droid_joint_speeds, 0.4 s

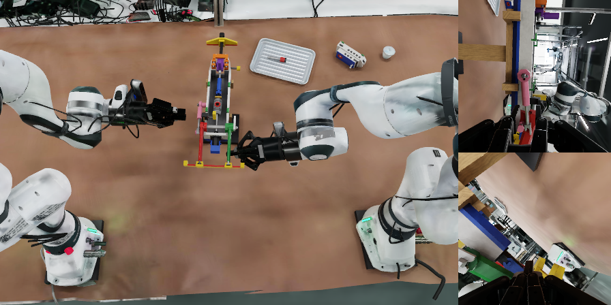R joints 86 -3 -25 -152 147 137 -29, 204 -8 217, 9 94 -34, -72 -17 -67, 0. L joints 42 12 -61 -152 -99 107 67, 332 143 252, -6 -100 -3, 6 -3 100, 26. Camera -271 20 1221, 43 -2 -90, -4 -100 0

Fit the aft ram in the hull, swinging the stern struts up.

[-0.01, 0.00, 0.01, 0.00, 0.00, 0.00, 0.00, 1.00, -0.01, -0.02, 0.01, 0.00, 0.00, 0.00, -0.01, 0.70]
